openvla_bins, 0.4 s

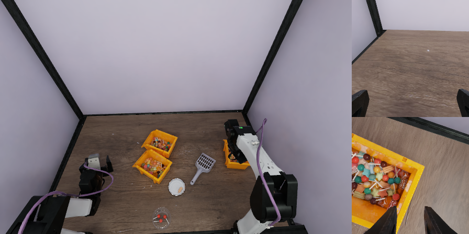R 327 197 805, 47 53 71, 32 65 -69, 27. L -394 217 838, -26 -55 79, 97 -15 22, 87. Camera 873, 1 -66 -75

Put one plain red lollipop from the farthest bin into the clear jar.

133 122 131 125 51 66 77 128 128 128 128 128 128 255
